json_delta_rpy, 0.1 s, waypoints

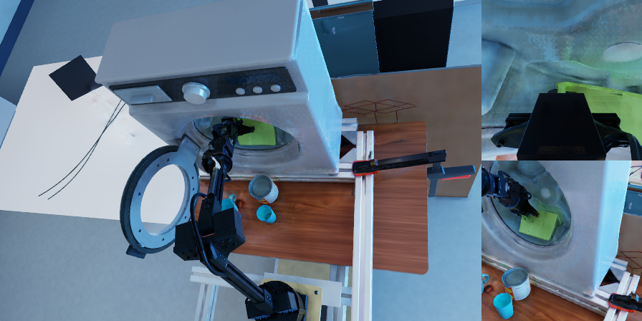R 396 153 164, 63 24 -74, 16 -97 -18, 9. Camera 3 -250 918, 34 42 -84, 17 -91 -38

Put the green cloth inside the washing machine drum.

{"arm": {"position": {"x": -0.2, "y": -0.1, "z": 0.0}, "rotation": {"roll": 0.4, "pitch": 0.2, "yaw": -0.8}, "grip": 0.55}}
